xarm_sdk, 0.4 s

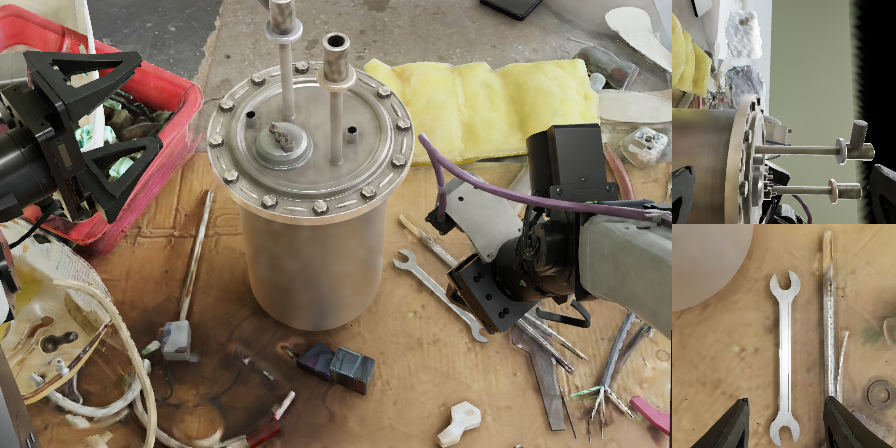R 309 -132 65, 41 32 -86, 63 -78 1, 38. L 362 158 268, 57 -82 0, 2 1 100, 89. Camera -133 22 784, 58 -3 -81, -5 -100 0
right.set_servo_cartesian([308.8, -132.4, 64.8, 179.3, -31.0, 39.4])
right.set_gripper_position(359)
left.set_servo_cartesian([362.1, 157.6, 268.4, 90.2, 1.4, 35.1])
left.set_gripper_position(842)

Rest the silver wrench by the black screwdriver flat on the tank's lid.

right.set_servo_cartesian([304.1, -134.3, 38.9, 180.2, -29.2, 37.5])
right.set_gripper_position(348)
left.set_servo_cartesian([361.8, 157.4, 267.6, 90.3, 1.6, 35.0])
left.set_gripper_position(850)
